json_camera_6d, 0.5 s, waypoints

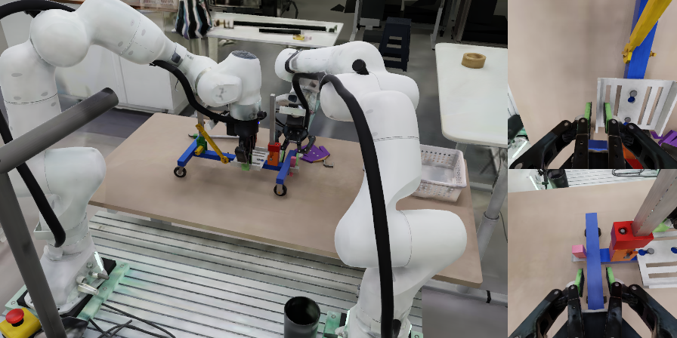R 112 -27 1429, -22 96 -17, -96 -17 24, 37. L -23 -16 1376, 0 83 55, 30 -53 80, 18. Camera 829, 0 -83 -55
{"right": {"position": [0.112, -0.027, 1.429], "rotation": [-0.202, -0.217, -0.955, -0.955, -0.171, 0.241], "gripper": 0.037}, "left": {"position": [-0.023, -0.016, 1.376], "rotation": [-0.955, -0.164, 0.246, 0.296, -0.526, 0.797], "gripper": 0.018}}

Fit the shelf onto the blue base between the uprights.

{"right": {"position": [0.121, -0.052, 1.429], "rotation": [-0.214, -0.213, -0.953, -0.952, -0.171, 0.252], "gripper": 0.037}, "left": {"position": [-0.023, -0.041, 1.364], "rotation": [-0.952, -0.167, 0.258, 0.307, -0.522, 0.796], "gripper": 0.030}}
